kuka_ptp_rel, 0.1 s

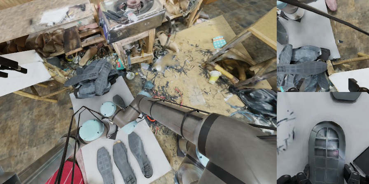R joints 152 -71 118 -136 -92 16, 127 191 72, 2 -2 -100, -72 70 -3, 69. L joints 127 -114 93 -78 -93 17, 190 608 504, 16 6 -98, -34 94 0, 88. Camera 73 -4 802, 33 15 -93, 18 -98 -9

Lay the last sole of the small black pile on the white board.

R: PTP_REL {A1 0.02, A2 -0.41, A3 -0.30, A4 0.73, A5 0.00, A6 0.02}
R: GRIP(87.5)
L: GRIP(87.6)
